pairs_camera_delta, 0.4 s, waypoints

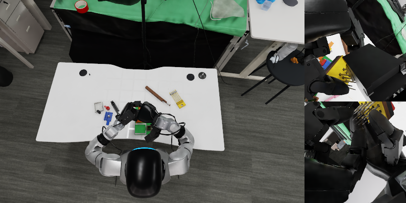R -37 54 893, -1 -24 97, -98 -17 -6, 21, tips 4 71 133, 3 100 128, -42 45 65. L -45 60 918, 89 22 40, -14 96 -22, 33, tips 13 -64 127, 12 -105 132, -36 -43 61. Camera 1091, 0 -36 -93

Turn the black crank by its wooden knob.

R: position x=+20 y=-5 z=+2 rotation rx=-2.1 ry=-6.7 rz=+9.0 grip=+7 thumb thumb_x=+0 thumb_y=+1 thumb_z=+0 index index_x=+0 index_y=-1 index_z=+0 | L: position x=+0 y=+0 z=+0 rotation rx=+0.1 ry=+0.5 rz=-0.1 grip=-33 thumb thumb_x=+0 thumb_y=+1 thumb_z=+0 index index_x=+0 index_y=-1 index_z=+0 middle middle_x=+0 middle_y=+0 middle_z=+0
